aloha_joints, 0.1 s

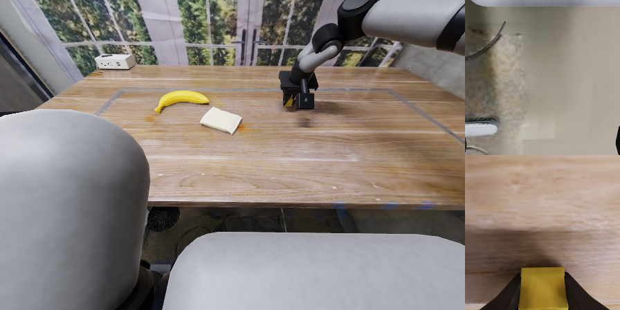R joints -87 37 -67 -75 -36 -56 -56, 567 -121 14, 30 2 -95, -2 100 1, 23. L joints -36 73 -111 -113 -2 36 -2, 105 272 -377, -3 1 -100, -100 -1 3, 89. Torso joints 427. Base. Camera 64 61 289, 69 0 -73, 1 -100 1
[-0.630, 1.276, -1.937, -1.976, -0.031, 0.622, -0.028, 0.99, -1.510, 0.642, -1.176, -1.307, -0.621, -0.973, -0.975, 0.25, 0.427, 0.000, 0.000, 0.000]

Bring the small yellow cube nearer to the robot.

[-0.630, 1.276, -1.937, -1.976, -0.031, 0.622, -0.028, 0.99, -1.576, 0.698, -1.202, -1.352, -0.537, -0.979, -1.006, 0.20, 0.427, 0.000, 0.000, 0.000]
